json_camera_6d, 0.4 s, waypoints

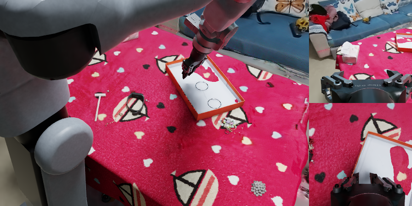R 119 -104 1070, -19 44 88, 77 -49 41, 26. L -351 -307 1025, 67 5 74, 55 63 -54, 102. Camera 780, 0 -68 -73
{"right": {"position": [0.119, -0.104, 1.070], "rotation": [-0.612, -0.753, 0.242, 0.766, -0.490, 0.415], "gripper": 0.026}, "left": {"position": [-0.351, -0.307, 1.025], "rotation": [0.500, -0.771, -0.394, 0.550, 0.635, -0.543], "gripper": 0.102}}

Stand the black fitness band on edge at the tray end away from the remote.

{"right": {"position": [-0.056, -0.056, 1.041], "rotation": [-0.921, -0.371, -0.121, 0.201, -0.717, 0.667], "gripper": 0.026}, "left": {"position": [-0.351, -0.307, 1.025], "rotation": [0.500, -0.771, -0.394, 0.550, 0.635, -0.543], "gripper": 0.102}}
